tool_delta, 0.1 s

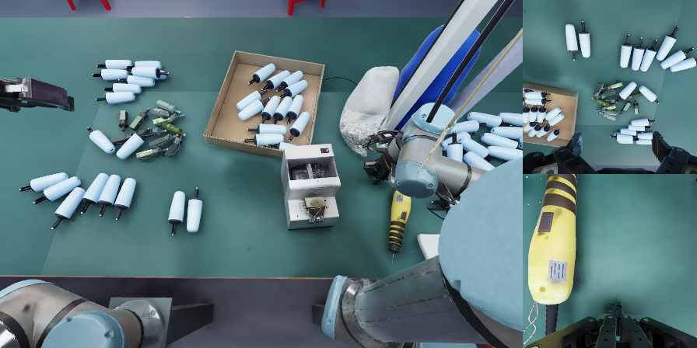R 355 744 331, 0 100 0, -96 0 27, 2. L -367 344 294, 2 88 48, -100 2 2, 88. Camera 757, -1 90 43, 100 1 0

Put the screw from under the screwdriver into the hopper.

R501501490500500499498
